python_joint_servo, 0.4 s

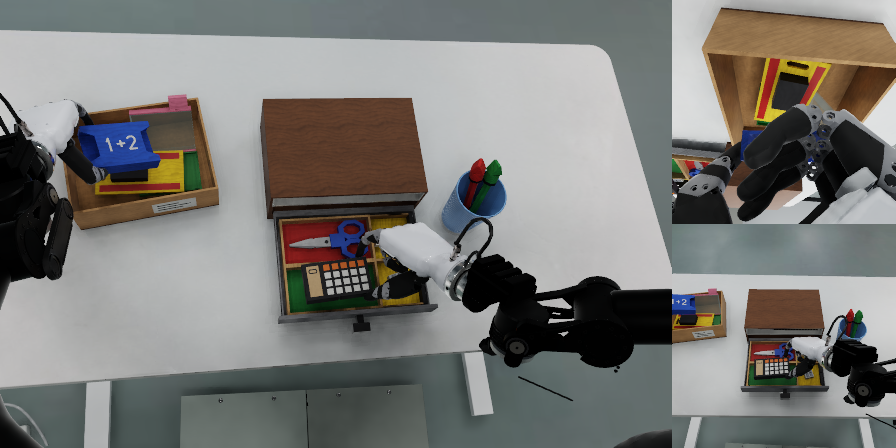R joints 79 -21 -17 100 -58 -20 -38, 364 12 84, -16 74 -65, 99 13 -9, 54, tips -45 112 187, -44 184 203, -49 123 148, -68 130 138, -87 137 128. L joints -76 44 25 -52 43 -2 1, 534 390 119, 16 -55 -82, 95 31 -1, 66, tips 35 97 188, 36 195 198, 43 125 148, 65 130 140, 85 134 133. Camera 136 203 911, 34 -17 -92, -4 -99 17
right.servo_j([1.379, -0.360, -0.293, 1.746, -1.005, -0.356, -0.655])
right.gripper.move(0.054)
right.move_thumb(-0.045, 0.112, 0.187)
right.move_index(-0.044, 0.184, 0.203)
right.move_middle(-0.049, 0.123, 0.148)
right.move_ring(-0.068, 0.130, 0.138)
right.move_little(-0.087, 0.137, 0.128)
left.servo_j([-1.332, 0.759, 0.433, -0.914, 0.748, -0.031, 0.016])
left.gripper.move(0.066)
left.move_thumb(0.035, 0.097, 0.188)
left.move_index(0.036, 0.195, 0.198)
left.move_middle(0.043, 0.125, 0.148)
left.move_ring(0.065, 0.130, 0.140)
left.move_little(0.085, 0.134, 0.133)

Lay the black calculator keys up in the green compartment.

right.servo_j([1.360, -0.318, -0.359, 1.689, -0.996, -0.412, -0.602])
right.gripper.move(0.008)
right.move_index(-0.044, 0.183, 0.203)
left.servo_j([-1.244, 0.683, 0.429, -0.814, 0.734, 0.008, -0.029])
left.gripper.move(0.021)
